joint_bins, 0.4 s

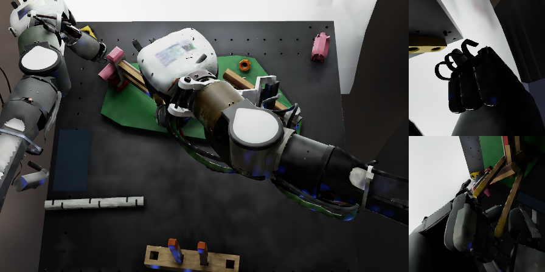R joints -8 -85 64 -75 -31 22, 495 51 143, -10 70 -71, -95 -29 -15, 9, tips 41 87 63, 42 52 68, 23 74 2, 36 73 -13, 47 71 -29. L joints 26 -98 131 70 26 -53, 691 198 32, 44 -57 -70, 77 64 -4, 67, tips 33 -119 79, 30 -26 83, 25 -73 17, 41 -70 5, 56 -67 -8. Camera 153 -24 854, 38 1 -93, -4 -100 -3

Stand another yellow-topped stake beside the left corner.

128 128 128 128 128 128 0 128 128 128 128 128 128 128 128 128 128 128 128 128 128 128 128 129 126 129 129 127 196 128 128 128 128 128 128 128 128 128 128 128 128 128 128 128
